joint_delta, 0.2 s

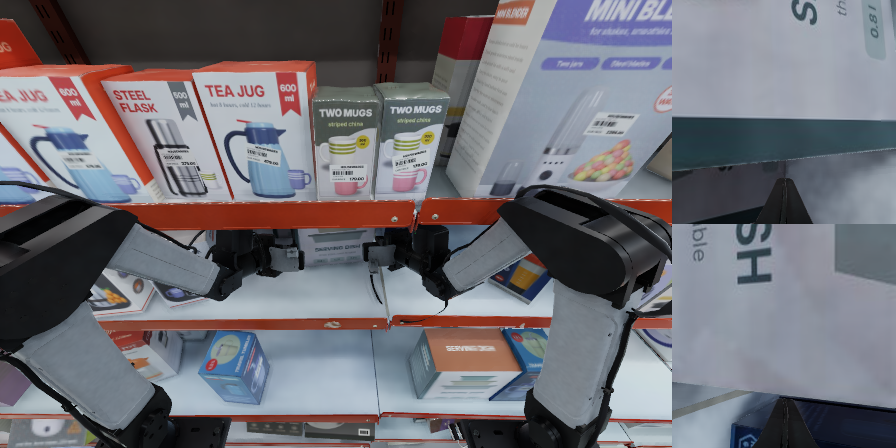R joints 24 111 39 53 -7 -85, 429 -102 406, 82 48 -32, 34 5 94, 0. L joints -18 97 32 37 9 78, 396 154 407, 79 -42 -45, -52 -5 -86, 0. Camera -76 12 883, 77 1 -64, 1 -100 -1

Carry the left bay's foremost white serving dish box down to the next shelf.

R498503500497495496500 L499508511495500500500
